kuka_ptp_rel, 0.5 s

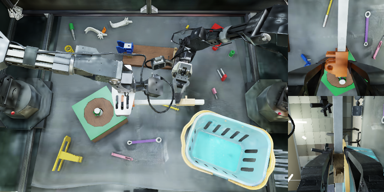R joints -31 28 25 78 98 -55, -23 -94 145, -97 26 -1, 1 0 -100, 18. L joints -3 9 5 0 74 -5, -19 73 144, 0 -2 -100, -100 -2 0, 42. Camera -248 -5 862, 32 2 -95, 2 -100 -2

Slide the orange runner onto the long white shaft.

R: PTP_REL {A1 0.02, A2 0.00, A3 0.00, A4 -0.14, A5 -0.01, A6 0.00}
R: GRIP(0.0)
L: PTP_REL {A1 0.21, A2 2.32, A3 -3.31, A4 -0.01, A5 1.00, A6 0.20}
L: GRIP(0.0)
